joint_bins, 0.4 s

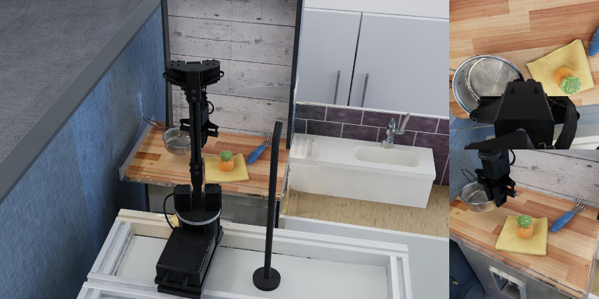R joints 16 9 27 0 52 21, 279 81 71, -1 0 -100, -9 -100 0, 8. Camera -850 -272 895, 79 20 -58, 25 -97 0

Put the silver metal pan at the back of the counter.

101 148 107 131 131 82 0
